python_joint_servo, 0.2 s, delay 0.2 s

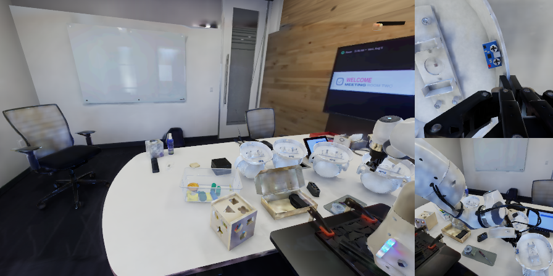R joints -103 54 49 -111 -94 145 3, 372 -549 178, 12 -39 -91, -6 92 -40, 6. Camera -150 634 655, 89 -29 -35, -29 -96 3
arm.servo_j([-1.804, 0.935, 0.848, -1.941, -1.645, 2.535, 0.044])
arm.gripper.move(0.006)

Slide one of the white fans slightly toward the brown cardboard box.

arm.servo_j([-1.847, 0.921, 0.847, -1.985, -1.680, 2.586, 0.004])
arm.gripper.move(0.000)
